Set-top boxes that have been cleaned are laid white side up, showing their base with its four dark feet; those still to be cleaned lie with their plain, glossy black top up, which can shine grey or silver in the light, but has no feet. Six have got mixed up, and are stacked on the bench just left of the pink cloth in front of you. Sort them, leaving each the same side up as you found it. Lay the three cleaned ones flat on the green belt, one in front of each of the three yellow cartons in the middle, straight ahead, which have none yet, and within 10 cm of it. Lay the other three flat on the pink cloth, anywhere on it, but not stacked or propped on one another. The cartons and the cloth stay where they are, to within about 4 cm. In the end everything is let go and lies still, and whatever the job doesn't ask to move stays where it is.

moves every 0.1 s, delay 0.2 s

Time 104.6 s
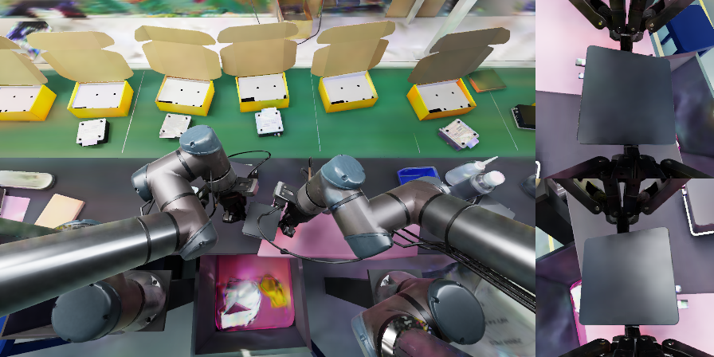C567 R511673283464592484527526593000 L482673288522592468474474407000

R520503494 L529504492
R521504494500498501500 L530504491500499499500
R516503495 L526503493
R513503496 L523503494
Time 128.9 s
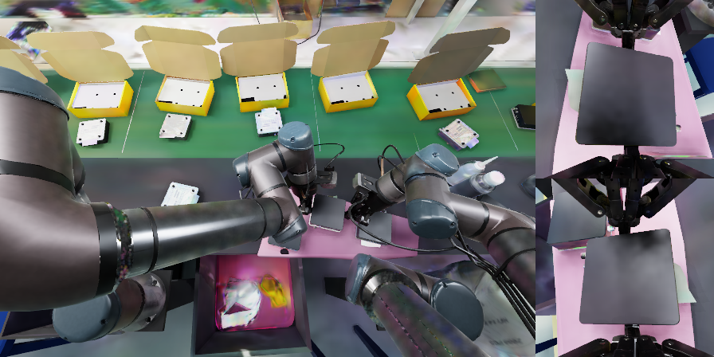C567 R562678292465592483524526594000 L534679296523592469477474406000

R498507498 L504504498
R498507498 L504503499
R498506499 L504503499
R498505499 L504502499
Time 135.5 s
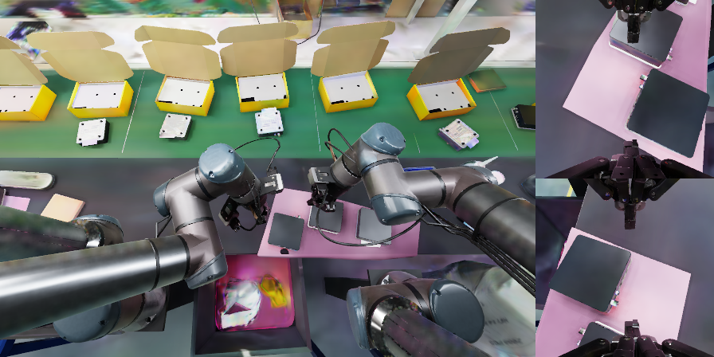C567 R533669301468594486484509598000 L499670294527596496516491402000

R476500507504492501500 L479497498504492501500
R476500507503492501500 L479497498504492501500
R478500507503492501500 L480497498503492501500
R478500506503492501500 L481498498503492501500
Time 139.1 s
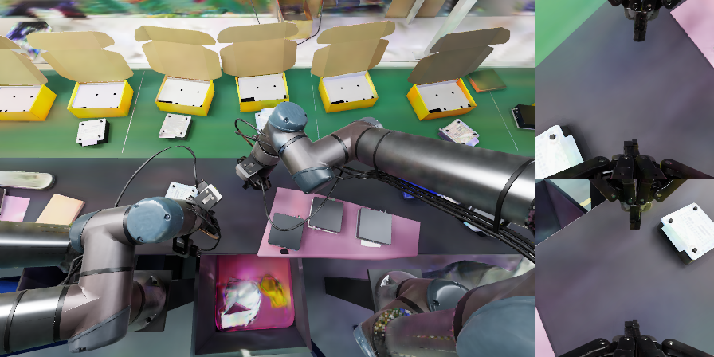C567 R482669314463592486432484571000 L456669291504596527568517429000

R481500504502494502500 L486499499502494502500
R481500504502493502500 L485499499501494502500
R479500505501493502500 L484499499501493502500
R477500505501492503500 L483499499501493502500
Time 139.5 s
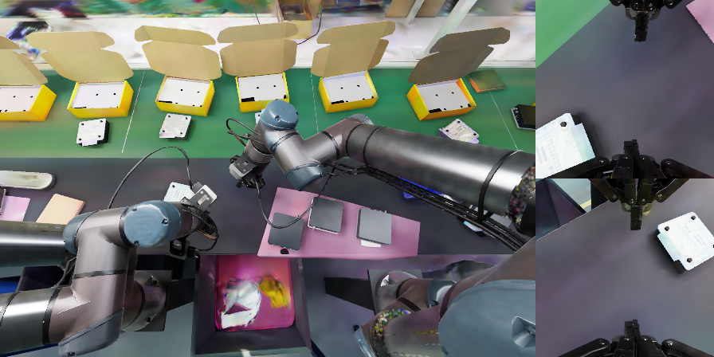C567 R477669315462591485428481567000 L452669291500596528572519433000

R477500505501492503500 L483499499502492502500
R476500505502492503500 L482499499502492502500
R476500505502492503500 L482499499502492502500
R476500505502492502500 L482499499502492503500
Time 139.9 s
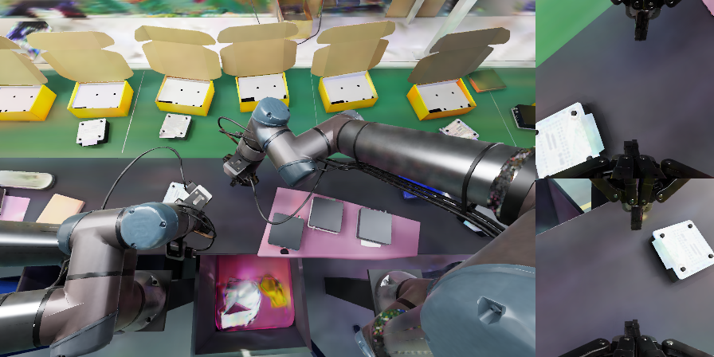C567 R471668317461591484425479562000 L448668290497596529575522438000

R481500504501494502500 L486500499501494502500
R481501503501494502500 L486500500501494502500
R481501503501494502500 L486500500501494502500
R479501503501493502500 L485499500501493502500
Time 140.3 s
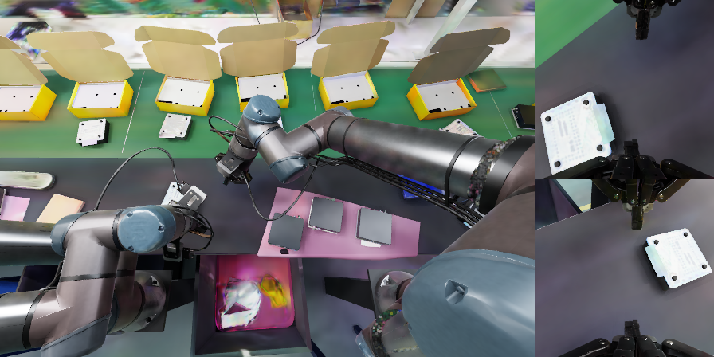C567 R466668318460590483421476557000 L444668290492595530579524443000

R478501504501493503500 L484499500501493502500
R477501504501492503500 L484499499501493502500
R476501504501492503500 L484499499501493502500
R476501504501492503500 L484499499501492502500
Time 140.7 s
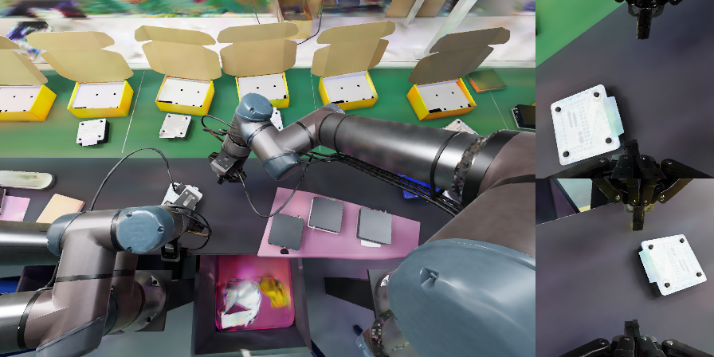C567 R461669319459589481419474553000 L440669290489595530581527448000

R476501505501492503500 L484499500501492503500
R480500504501494502500 L487499500501494502500
R480501504501494502500 L487499500501494502500
R480501503501494502500 L487499500501493502500
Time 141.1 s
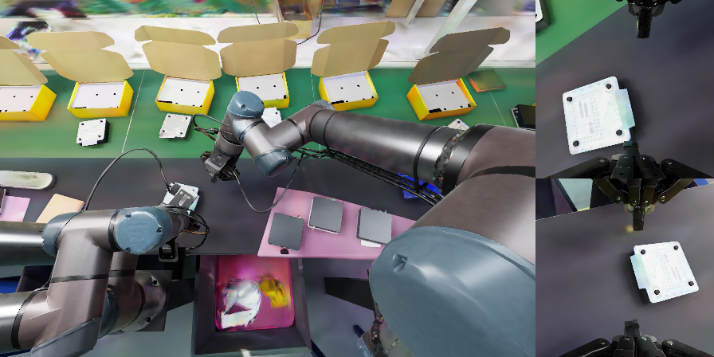C567 R455669320458589480416471547000 L436669290484594530583529453000

R479501503501493502500 L486499500501493502500
R478501503501493503500 L485500500501492502500
R477501504501492503500 L484500500501492502500
R476501504501492503500 L484500500501492502500
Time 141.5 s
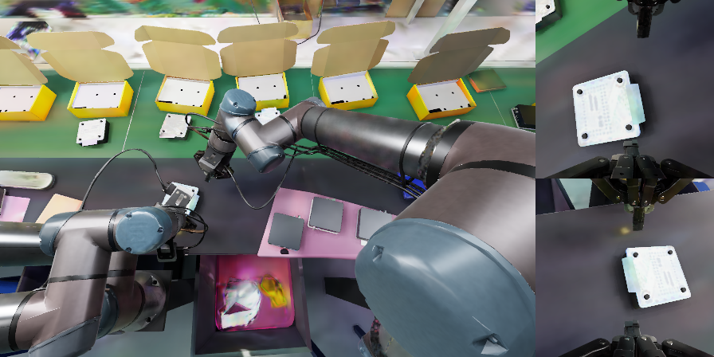C567 R450669321458588478415469542000 L432669290481593530585531458000

R477501504501492503500 L484500500501493502500
R478501504501493503500 L485500500501493502500
R480501503500494502500 L487499500501494502500
R482502503500494502500 L488500500501494502500
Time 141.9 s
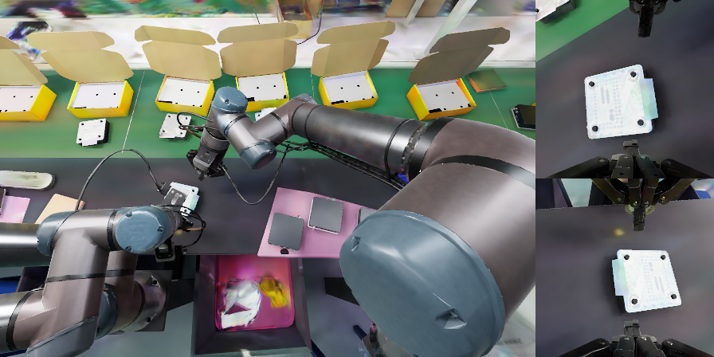C567 R444669322457587476413467536000 L428669290476593529587534464000

R484502502500495502500 L489500500501495502500
R485502502500495502500 L490500500500495501500
R486502502500496502500 L491500501500495501500
R487501501500496502500 L492500501500496501500
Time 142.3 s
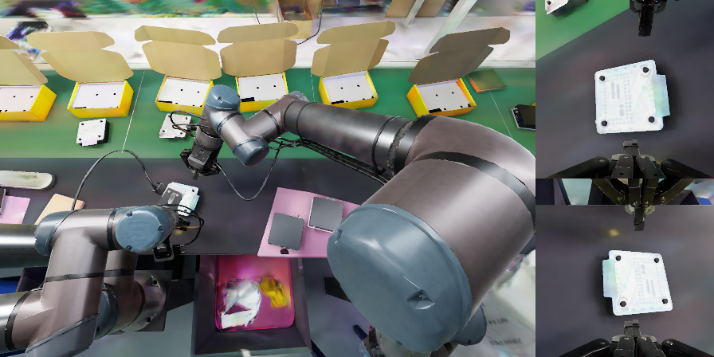C567 R440669322456586474412465532000 L425669290473592529588536468000

R488501501500496501500 L493500500500496501500
R490501501500496501500 L493500500500496501500
R491501501500497501500 L494500500500497501500
R492501501 L495500500500497501500
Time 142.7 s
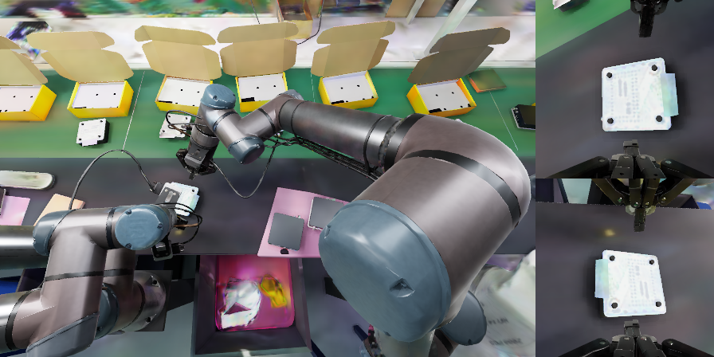C567 R437669323456586473411463529000 L423669290471592528589537471000

R493501501500498501500 L495500500
R493501501 L496500500
R494501501500498501500 L496500500500498501500
R494501501 L496500500
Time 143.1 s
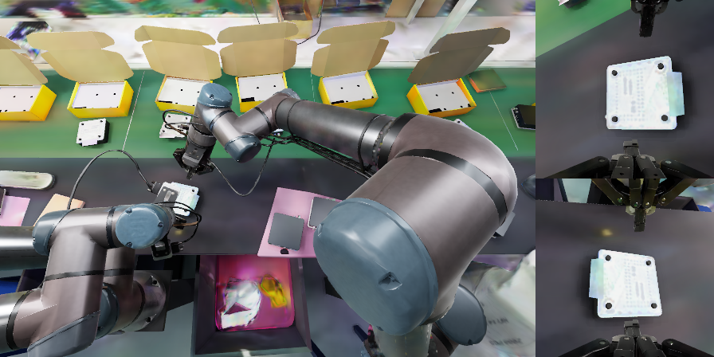C567 R434670323456585472411463527000 L422669290470591527589537473000

R495501500500498500500 L497500500
R496501500 L497500500500498501500
R496501500500498500500 L497500500
R496501500 L497500500
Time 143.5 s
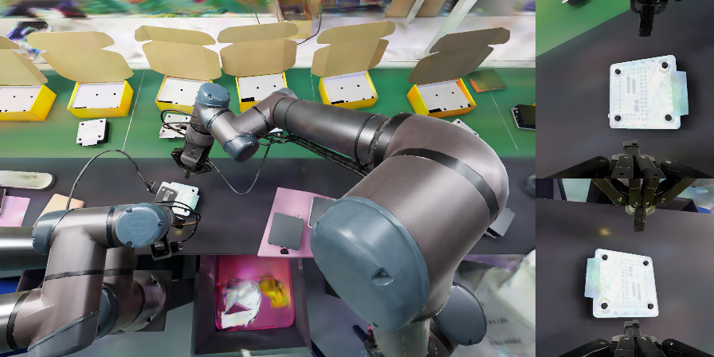C567 R433670323456585472411462526000 L421670290469591527589538475000

R496501500 L498500500500498500500
R496501500500498501500 L498500500
R496501500 L498500500
R496501501 L498500499500498500500
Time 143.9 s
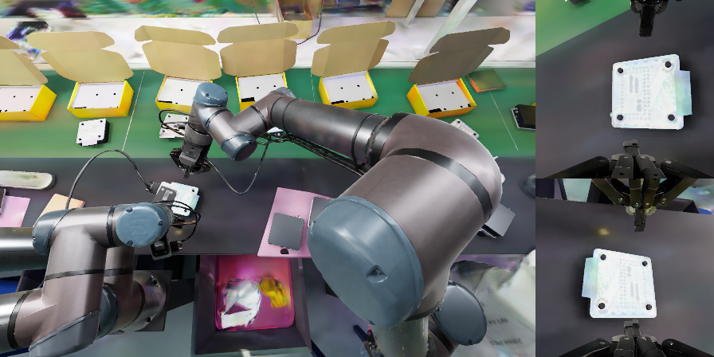C567 R432670323456585471411462524000 L420670290468591527589539476000

R496501501 L497500499
R496501501500499500500 L497500499
R497501500 L498500500
hold
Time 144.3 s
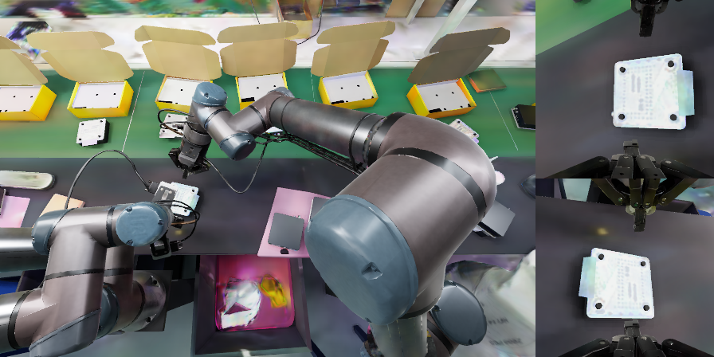C567 R431670324456585471411461523000 L419670290467591526589539477000

hold
hold
hold
hold
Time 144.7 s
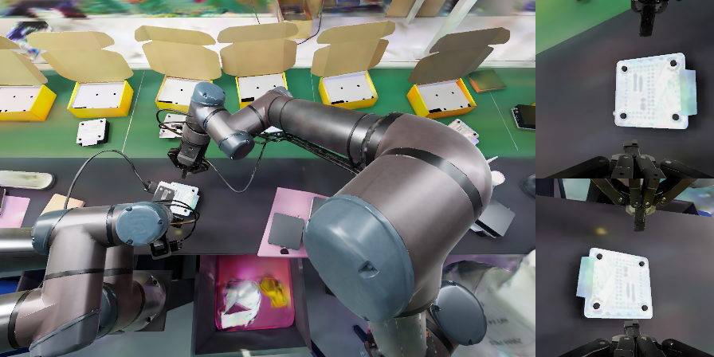C567 R430670324456585470411461523000 L419670290467591526589539477000

R501506500 L500506501
R500512500 L500512501
R500518500 L500517502
R500522500 L499521502
R500524500 L499523503
R499525500 L499525503
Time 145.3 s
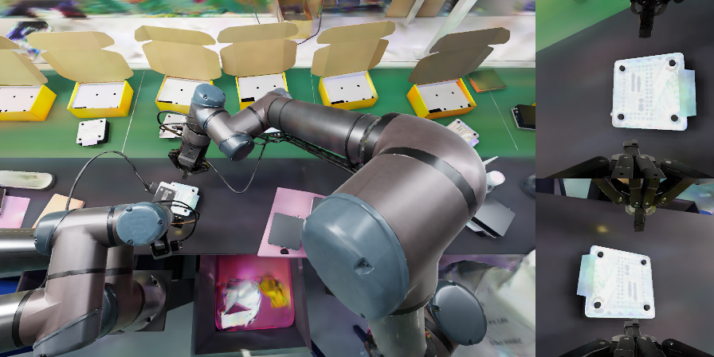C567 R430672324456585470411461523000 L419672290468591526590538477000

R499525500 L499525503
R499525499 L498525503
R499520499 L498520502
R500519499 L498519502
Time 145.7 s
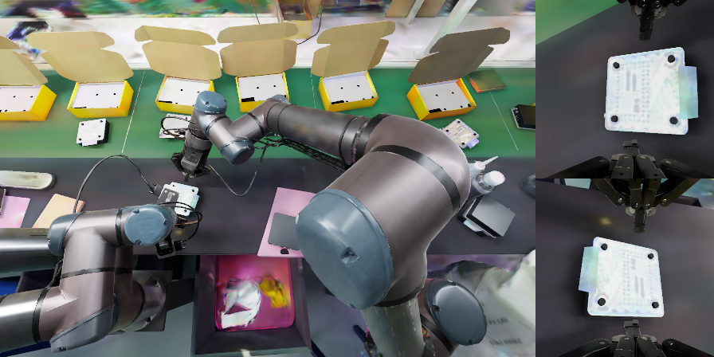C567 R430678324456585470411461523000 L419677291468591526590538477000

R500519499 L499518501
R500516498 L499516502
R500514497 L499514503
R499509495 L500510504
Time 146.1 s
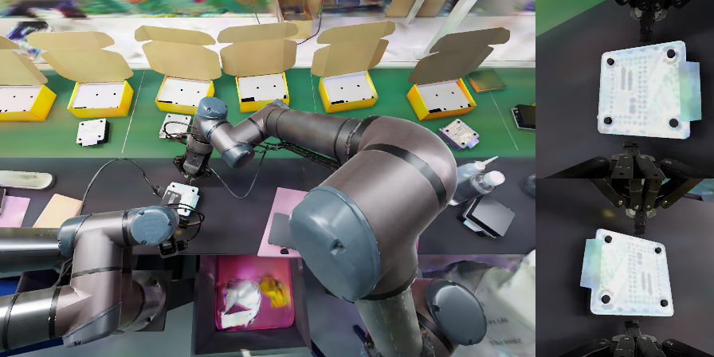C567 R430683324456585470411461523000 L419682291468591526590538477000

R499506493 L500506506
R499502493 L501502506
R499500493 L501500506
R499498493 L501498506
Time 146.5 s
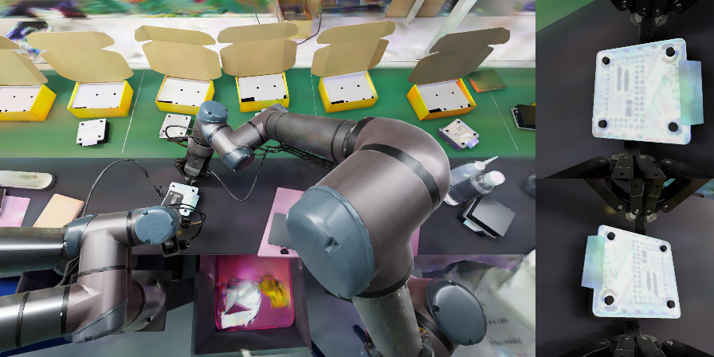C567 R429685323456585470411461523000 L419685292468591526590538477000

R499496494 L501497506
R499494494 L501496506
R498493494 L502496506
R498488494 L502490506
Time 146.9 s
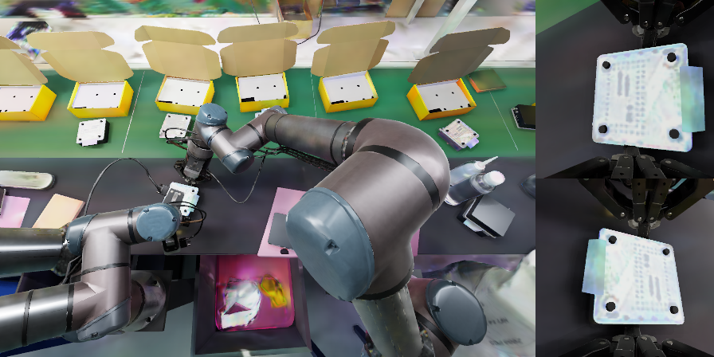C567 R429686321456585470410462523000 L419684294467591526590538477000

R498483493 L503485505
R497479493 L503480504
R497476493 L503476503
R497474493 L503474503
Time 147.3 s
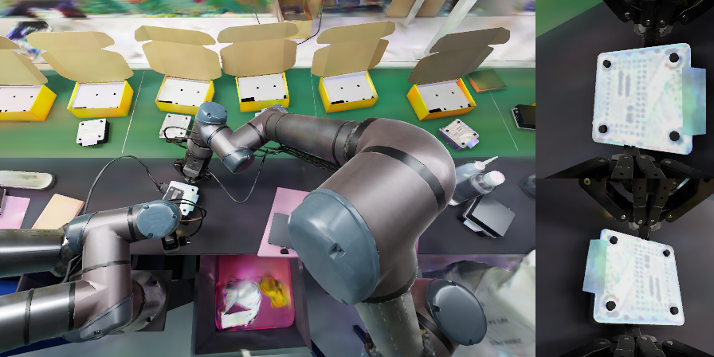C567 R430684322456585471411462523000 L419683294467591525589539477000

R497473493 L503473503
R497472493 L503472503
R497475493 L503475503
R497481493 L503481503
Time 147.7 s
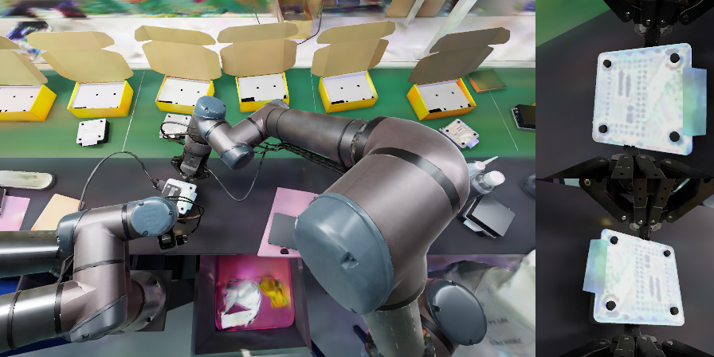C567 R430678322456585471411462523000 L419678294466591525589539477000

R497487493 L503487503
R497492493 L503492503
R497495493 L503495503
R497496493 L503496503
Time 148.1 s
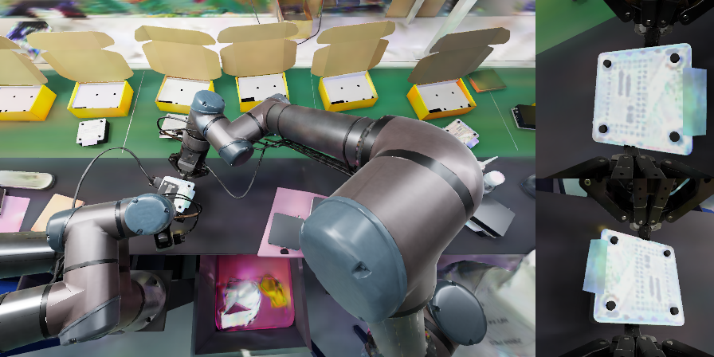C567 R430674322456585471411462523000 L419673294466591525589539477000

R497497493 L503497503
R497497493 L503497503
R497497493 L503497503
R497497493 L503497503
R497497493 L503497503
R497497493 L504497503
R497497493 L504497503
R497497493 L504498503
R497497493 L503498503
R502497495 L508497506
R508497498500501501500 L512497509502502500500
R513496500 L517497511502503500500
R517497503500503501500 L520497514502504500500
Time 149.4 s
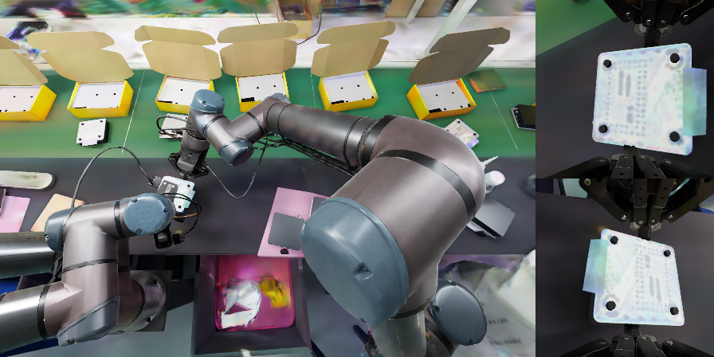C567 R430673322456585471411462523000 L419673294467591525589539477000

R520497505500504501500 L522498516502505500500
R521497506500504501500 L522498517501505500500
R521496505499504501500 L522497516502505499500
R521496505499504501500 L522497516501505499500
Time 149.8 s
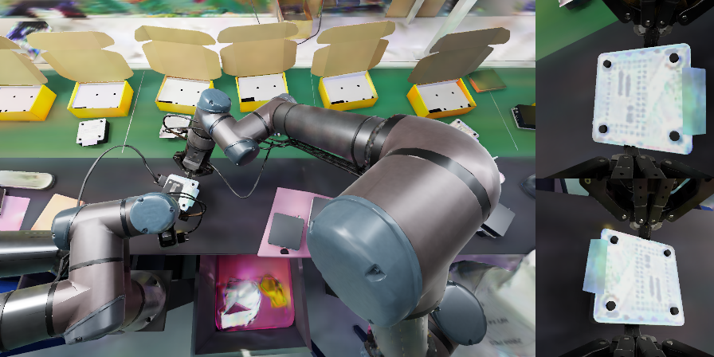C567 R434673323455585473411461525000 L422672296467591526588539475000

R517496504499503500500 L519497514501504499500
R517497504499503500500 L519498514501504500500
R517497504500504500500 L520498514502504500500
R519497504500504501500 L521498514502504500500
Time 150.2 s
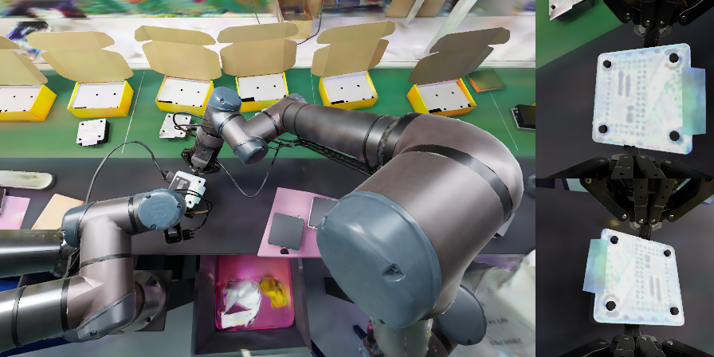C567 R439673326454585474412461528000 L427672299469591528588539472000

R520497505500504501500 L522498515502504499500
R521498505500504501500 L523498515502505499500
R521498505500504501500 L523498515501505499500
R521498505499504501500 L523498515501505499500
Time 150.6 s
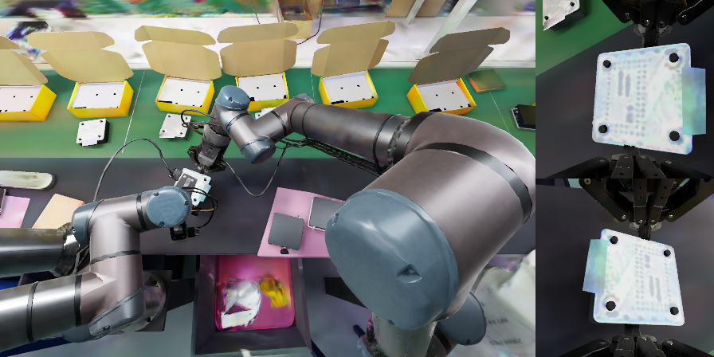C567 R444673328454585476413461531000 L431672301469591529587539469000

R521497505499504500500 L523498515501505499500
R517497503499503500500 L519498513501504499500
R517497504499503500500 L519498513502504499500
R517497504500503501500 L520498514502504500500
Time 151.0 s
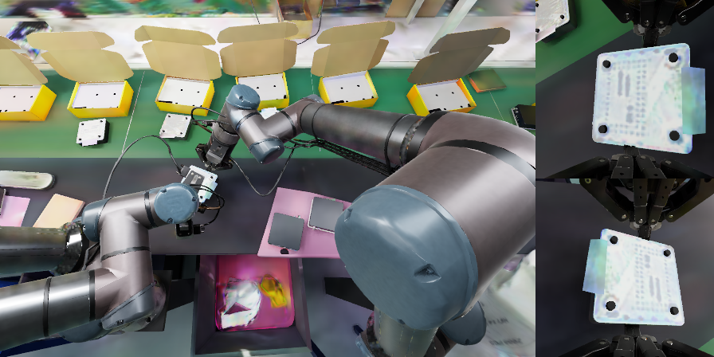C567 R449673330453585478414461534000 L435672304471591530585539466000

R518498504500504501500 L521498514502504500500
R520498505500504501500 L522498515502504500500
R520498505500504501500 L523498515501504499500
R521498505500504500500 L524498516501504499500
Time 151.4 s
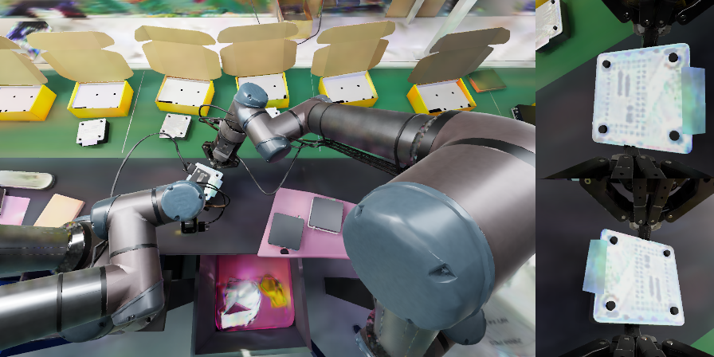C567 R454672332452585479415461536000 L439672306472590532584539463000

R521498505500504500500 L524498516501505499500
R521498505500504500500 L524498516502505499500
R517498504499504501500 L520498513502504499500
R517499504499504501500 L520498513502504499500
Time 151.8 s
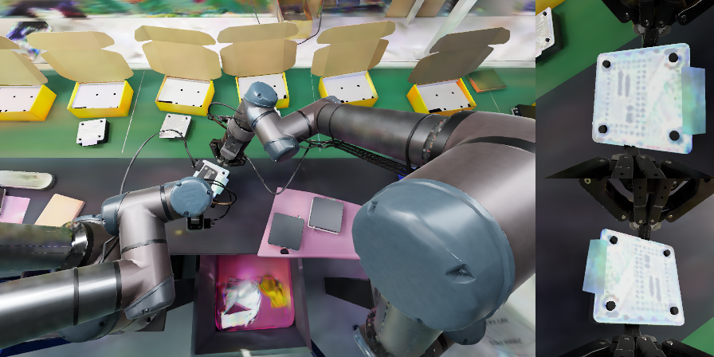C567 R459672334452586482416461539000 L444672309473590533583539461000

R517499504499504501500 L520499514501504499500
R518499504500504501500 L521499514501504499500
R519498505500504501500 L523499515501504499500
R520498505500504501500 L523499515501504499500
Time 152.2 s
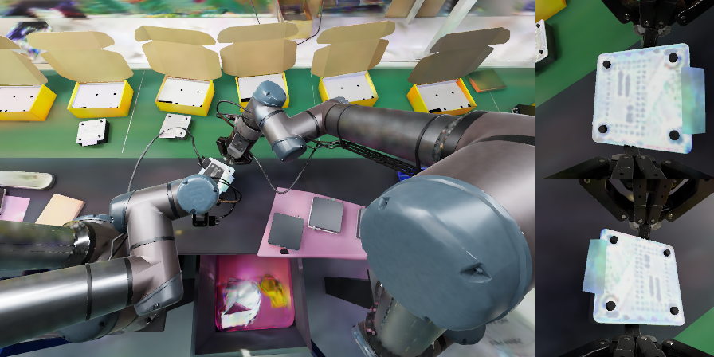C567 R464673336451586483418461542000 L448672312474590534582539458000

R521498505500504500500 L524499515502505499500
R521498505500504500500 L524499515502505499500
R521499506500504500500 L524499515502505499500
R517499504500503501500 L521498513501504499500
